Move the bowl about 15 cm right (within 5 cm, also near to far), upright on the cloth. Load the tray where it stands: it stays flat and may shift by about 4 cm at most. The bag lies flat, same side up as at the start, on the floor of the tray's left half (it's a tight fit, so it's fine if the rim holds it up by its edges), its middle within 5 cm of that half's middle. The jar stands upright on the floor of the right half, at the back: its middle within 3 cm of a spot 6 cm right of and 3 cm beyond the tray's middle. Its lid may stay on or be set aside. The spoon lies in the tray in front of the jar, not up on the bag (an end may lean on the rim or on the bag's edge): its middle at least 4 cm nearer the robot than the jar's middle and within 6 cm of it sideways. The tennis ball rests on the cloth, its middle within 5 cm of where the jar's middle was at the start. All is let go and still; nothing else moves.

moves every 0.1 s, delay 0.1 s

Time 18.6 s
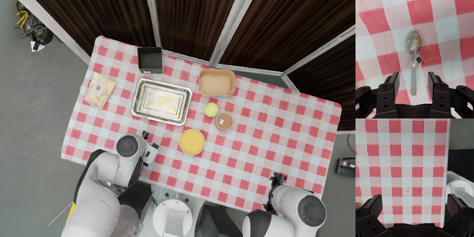C584 R585758214502600498474499403085e553671101 L464811253500600502451502413038e445664179

L500542501
L500542501
L500534502
L501526504
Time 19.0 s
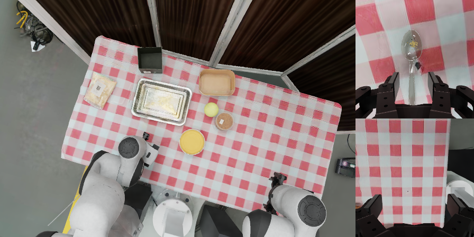C584 R585758214502600498474499403085e553671101 L463821252500600502451501413038e447666189

L501519506
L501516507
L501512507
L501509506
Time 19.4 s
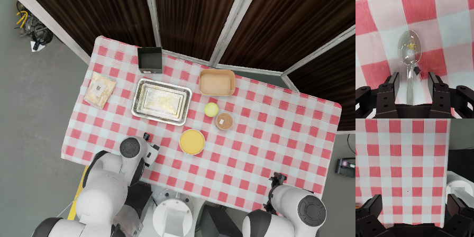C584 R585758214502600498474499403085e553671101 L463825252500600501451501413038e449667195

L501507505
L501506505
L501505505499500500461
L501505505499500500461
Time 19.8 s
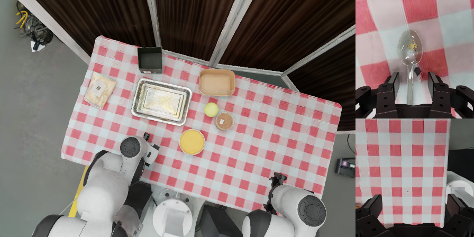C584 R585758214502600498474499403085e553671101 L463825253500600501451501413035e449668196

L501505505499499500465
L501505505499499500474
L501505504499499500484
L501506504499499500493
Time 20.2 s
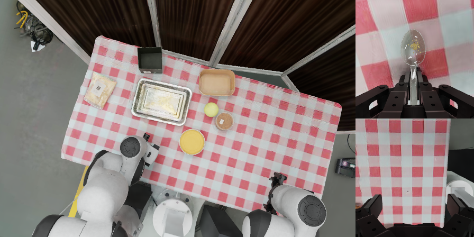C584 R585758214502600498474499403085e553671101 L463825253500600501451501413006e449668196

L501506504499499500494
L501506504499499500494
L501506504499499500494
L501506504
L501506504
L501506503
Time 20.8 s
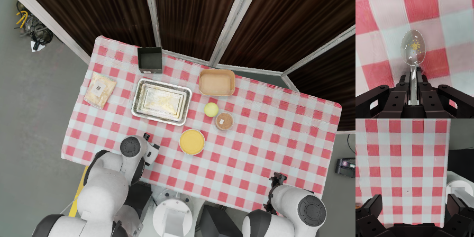C584 R585758214502600498474499403085e553671101 L463825253500600501451501413006e449668196

L501505502
L502497503
L503489504
L505472506
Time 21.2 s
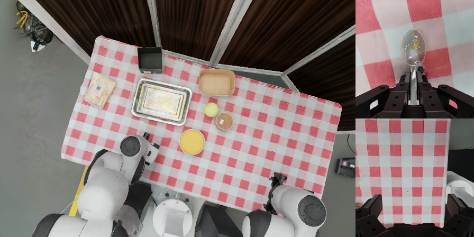C584 R585758214502600498474499403085e553671101 L464825254500600502451501413006e449667195

L508455507
L508449506
L508448504
L505462499
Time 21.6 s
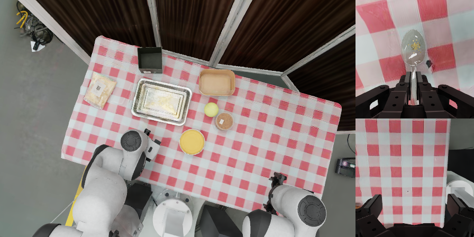C584 R585758214502600498474499403085e553671101 L465816258500600501451501413006e448666189

L503475494
L502486492
L502492490
L502494490
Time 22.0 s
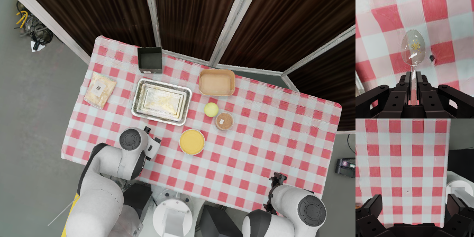C584 R585758214502600498474499403085e553671101 L466811259500600502451502413006e446664183

L502494491
L502494491
L502494491
L502494491
L502494491
L502494492
L502494494
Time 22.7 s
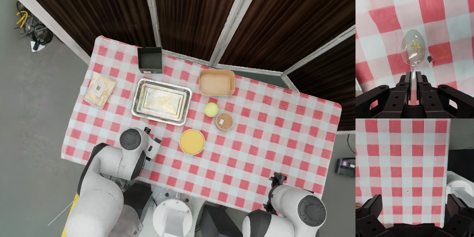C584 R585758214502600498474499403085e553671101 L466811258500600500451500413006e446664182

L501496496
L500498498
hold
hold
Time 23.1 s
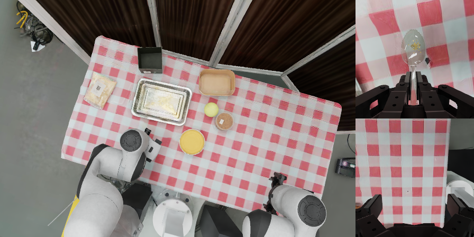C584 R585758214502600498474499403085e553671101 L466809257500600500451500413006e445664180

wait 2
L504501506500501500494
L509501512
L522502527500503500494
L533503542499505500494
L546506558499507500494
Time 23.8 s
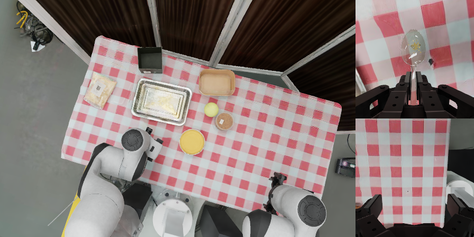C584 R585758214502600498474499403085e553671101 L470808261500600502450502414006e447664183

L554510569498508500494
L558514574498509500494
L559517576497509501494
L550523567497508501494
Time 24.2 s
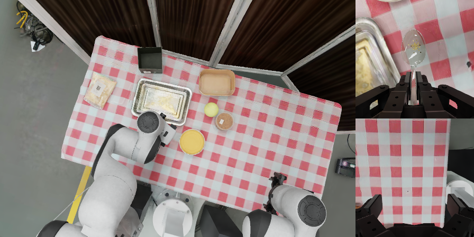C584 R585758214502600498474499403085e553671101 L485807278501600502443502418006e452668195

L541527559497506501494
L525536542498505501494
L513543529498503501494
L504542518499503501494
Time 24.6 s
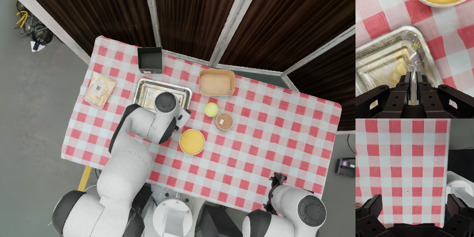C584 R585758214502600498474499403085e553671101 L496813290501600500440501420006e458674208

L501539514
L500531513501503501494
L500524513502503501494
L500520513502503500494
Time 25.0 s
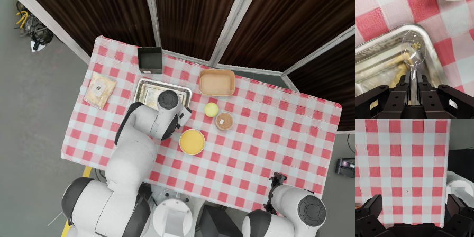C584 R585758214502600498474499403085e553671101 L496821290500600497440498420006e461678214

L500518513503503500494
L499515513503503500494
L499512512503503500494
L499511512502503501514
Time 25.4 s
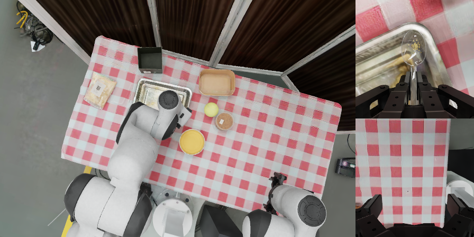C584 R585758214502600498474499403085e553671101 L496823291501600498440499420006e461680216

L498511511502503501514
L498511511502503501513
L498510511502503501505
L498509511502503501500
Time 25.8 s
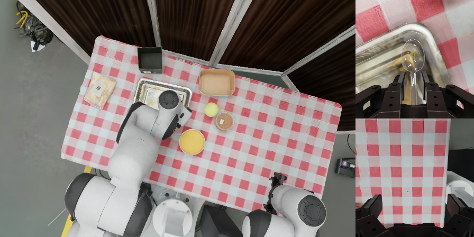C584 R585758214502600498474499403085e553671101 L496823291501600498440499420020e462680216

L498509511502503501500
L498509511502503501500
L498509510502503501500
L498509510502503501500
L498508509502502500500
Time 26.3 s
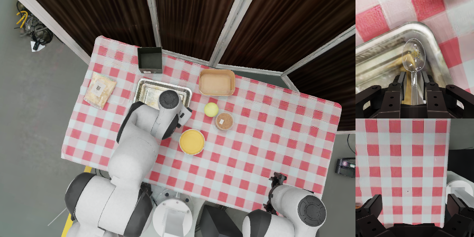C584 R585758214502600498474499403085e553671101 L496824291500600498439499420020e462680216

L498507509
L497506508
L497506508
L497506508
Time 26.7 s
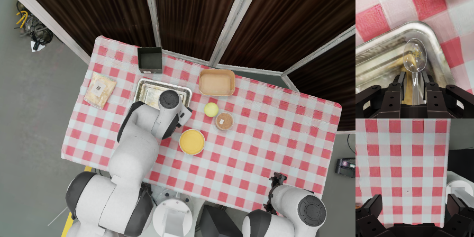C584 R585758214502600498474499403085e553671101 L497824291500600498439499420020e462681217

L497506508
L497506508
L497505508
L497505507
L497504505
L497504504
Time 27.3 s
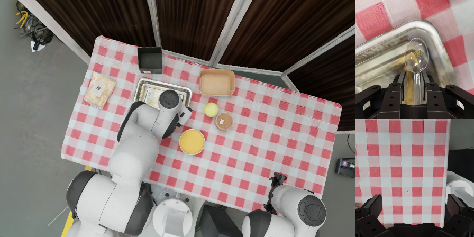C584 R585758214502600498474499403085e553671101 L497824292501600499439500421020e462681217

L497504504
L497504503
L497504503
L497504503
L497504503
L497504503
L497504503
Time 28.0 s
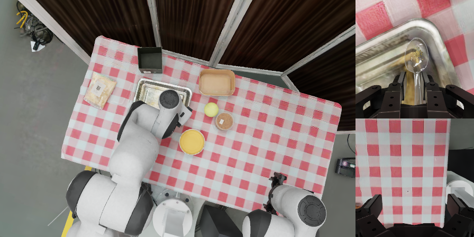C584 R585758214502600498474499403085e553671101 L497824293500600500439500421020e462681217

L497504502
L498503501
hold
hold
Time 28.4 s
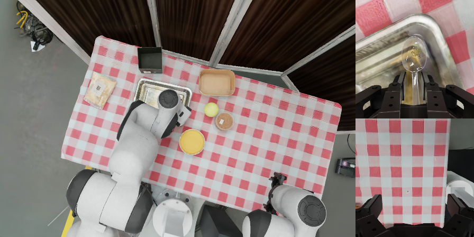C584 R585758214502600498474499403085e553671101 L496825293500600500439500421020e462682218

hold
hold
L500493500
L500485500
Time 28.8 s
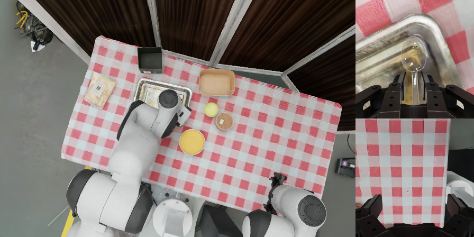C584 R585758214502600498474499403085e553671101 L496825293500600500438500421020e462681218

L500464500
L500444499
L490436498499486501540
L480434497499474501540
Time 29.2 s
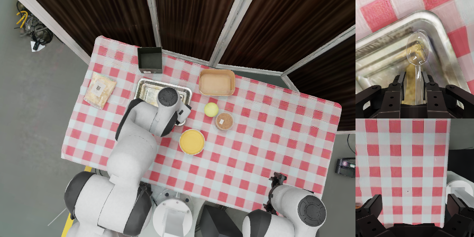C584 R585758214502600498474499403085e553671101 L495818296500600501439501421024e460679215

L471451496499460500540
L466469494498453500540
L465484491497448499535
L467491490497447498526
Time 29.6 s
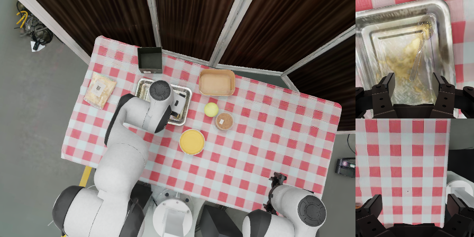C584 R585758214502600498474499403085e553671101 L485808300499600503474502403058e457675210

L470492490497446498518
L472490492498445498509
L473489493498445498500
L474489493499445498500
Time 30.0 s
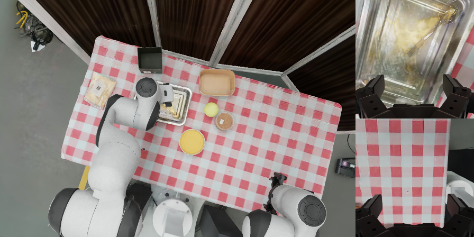C584 R585758214502600498474499403085e553671101 L474808302498600502525502403076e455675210

L474489493499445497500
L474490493498445497500
L473491493498446497500
L473492494497446497500
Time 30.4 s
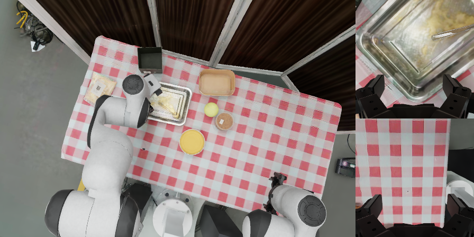C584 R585758214502600498474499403085e553671101 L462808304498600502570503428076e453675210

L474494495496446497500
L475497496495445497500
L476499498494445496500
L477500501494445496500
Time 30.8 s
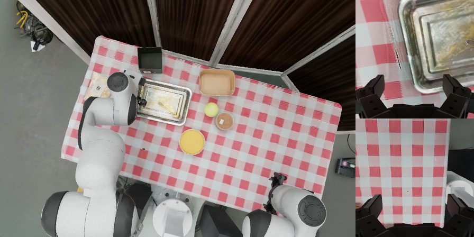C584 R585758214502600498474499403085e553671101 L451808304499600499596501472076e452675211

L479501503494446496500
L479501504494446496500
L480501505494446496500
L479501505493446496500
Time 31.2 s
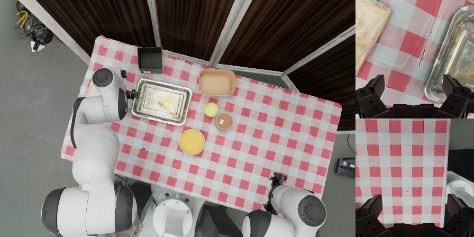C584 R585758214502600498474499403085e553671101 L441810306502600496597499523076e451677215

L479501506493446495500
L479501507494445495500
L480500507494449495500
L483500506495452495500
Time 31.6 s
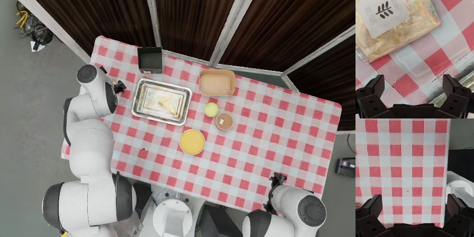C584 R585758214502600498474499403085e553671101 L430812308506600495574499568076e450680219

L490498505495462496500
L496497504496471496500
L505495503497481496500
L511494502498488496500
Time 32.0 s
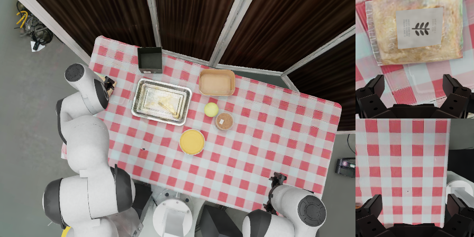C584 R585758214502600498474499403085e553671101 L423814309508600495551501586076e449682221

L514493500498492495500
L514493499498493495500
L514492499498494495500
L514492499498495496500
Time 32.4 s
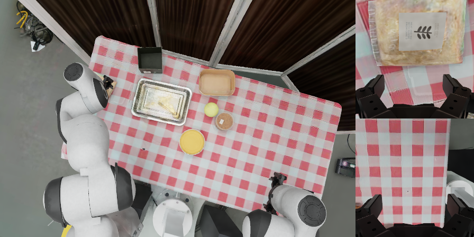C584 R585758214502600498474499403085e553671101 L423814309508599495548501588076e449682222

L513492499498495496500
L513492499498495496500
L513493498498495496500
L513493498498495496500
L513493498499495496500
L513492498499495496500
L513492498499496496500
L513499500499495496500
L513507502499494496500
L512517504499493496500
L511524507499493496500
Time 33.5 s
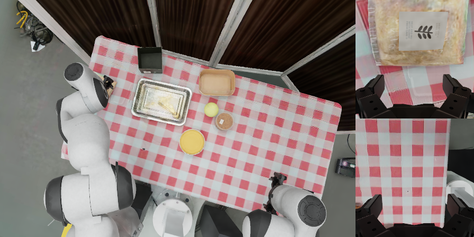C584 R585758214502600498474499403085e553671101 L423816309509599494546501589076e450684224

L511523508500494496500
L511520509500495497500
L511513508501496497500
L512509508502496496500
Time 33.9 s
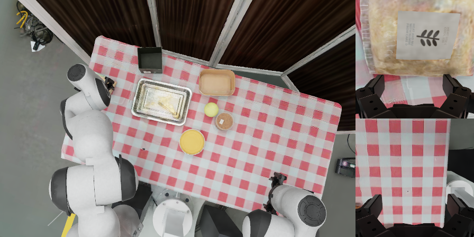C584 R585758214502600498474499403085e553671101 L423824310509599492544503590076e450688228

L508504508502497496500
L503503509502498496500
L496503508501504497500
L491503506501509497500
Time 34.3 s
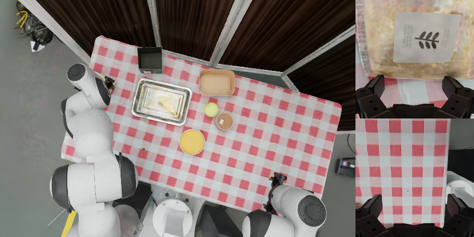C584 R585758214502600498474499403085e553671101 L422825311510599493544502590076e449689229

L487502505500514497500
L485502503500516497500
L481501505499516497500
L479501507498516497500
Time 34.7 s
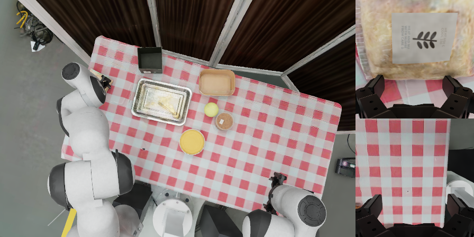C584 R585758214502600498474499403085e553671101 L415826313509599494557500582076e447691231

L480500509498514498500
L482500510498512498500
L492499507498508498500
L501499504498504497500
